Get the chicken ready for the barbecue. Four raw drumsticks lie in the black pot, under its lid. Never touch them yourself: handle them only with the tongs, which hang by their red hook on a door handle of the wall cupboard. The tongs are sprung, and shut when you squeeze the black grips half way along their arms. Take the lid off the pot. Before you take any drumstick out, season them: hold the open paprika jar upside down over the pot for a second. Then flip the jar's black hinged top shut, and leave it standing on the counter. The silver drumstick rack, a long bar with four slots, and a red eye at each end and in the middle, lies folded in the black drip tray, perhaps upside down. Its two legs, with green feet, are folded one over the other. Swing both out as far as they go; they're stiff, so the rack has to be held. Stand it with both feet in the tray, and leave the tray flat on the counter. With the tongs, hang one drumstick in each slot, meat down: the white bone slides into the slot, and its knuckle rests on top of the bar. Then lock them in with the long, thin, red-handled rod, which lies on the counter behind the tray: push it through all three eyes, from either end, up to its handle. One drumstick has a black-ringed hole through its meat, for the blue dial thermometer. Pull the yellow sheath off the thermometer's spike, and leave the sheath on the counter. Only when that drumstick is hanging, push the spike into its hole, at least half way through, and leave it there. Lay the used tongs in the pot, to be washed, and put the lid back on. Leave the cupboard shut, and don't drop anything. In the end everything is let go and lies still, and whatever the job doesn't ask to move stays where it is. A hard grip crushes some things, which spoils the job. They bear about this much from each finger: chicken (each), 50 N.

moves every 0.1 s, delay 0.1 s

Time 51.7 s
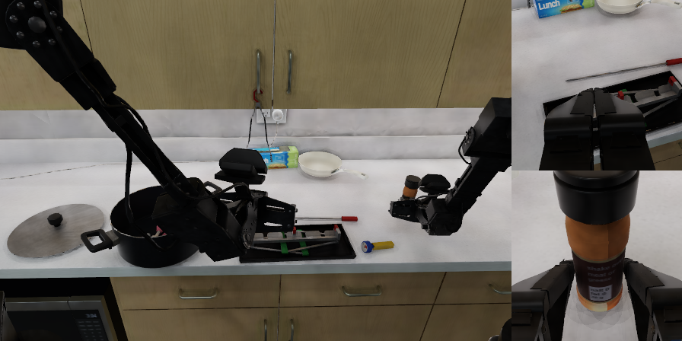C528 R615636453513530594599499486037 L504585383523526594597501476000

R503513495 L498504496
R503511495 L498504498
R504511494 L498505498
R503511495 L499504499
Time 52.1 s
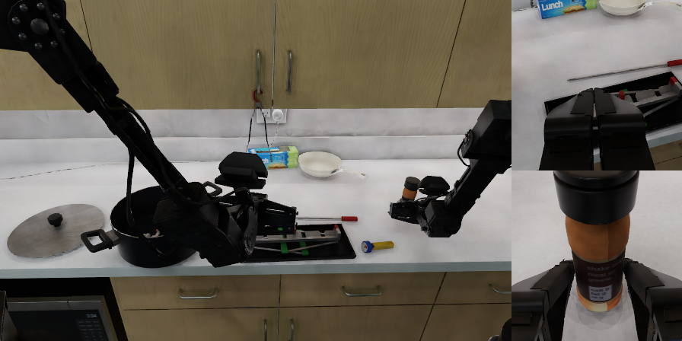C528 R615637453514530594599499486037 L504585382522525594597501477000

R503511495 L498504499
R503508496 L500503499
R502504498 L500502500
R500502499
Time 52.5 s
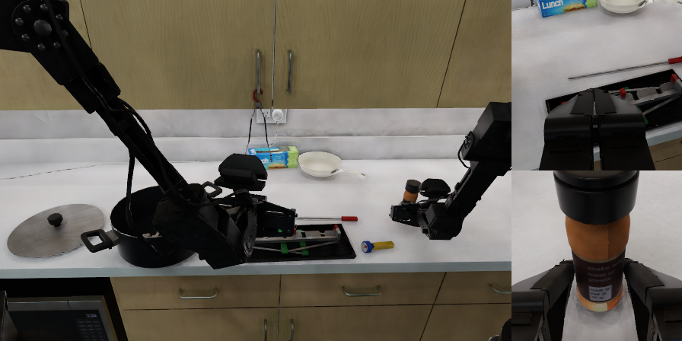C528 R616639452514532594599498486037 L504586382522525594597501477000

R500502499
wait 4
R500500500500500501524
R500500500500500501524
R500500500500500500520
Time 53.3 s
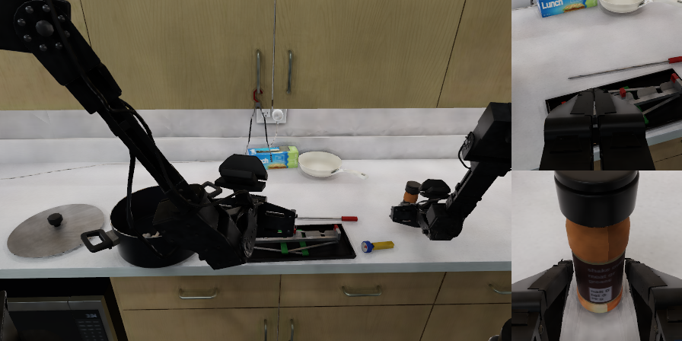C528 R616639452514532594599498486048 L504586382522525594597502477000

hold
hold
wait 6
R497495486
R494491472499500499500
